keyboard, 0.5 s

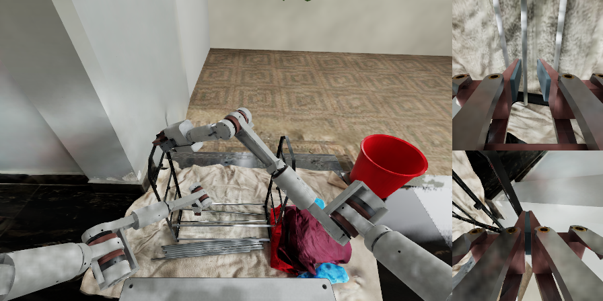R -229 485 524, -71 54 45, -45 -84 29, 0. L -136 968 550, -6 96 26, -6 26 -96, 21. Base. Camera 1045, 0 71 71, 100 0 0

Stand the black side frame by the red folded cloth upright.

R> a1 L> a8 f9 s17 k2 q1
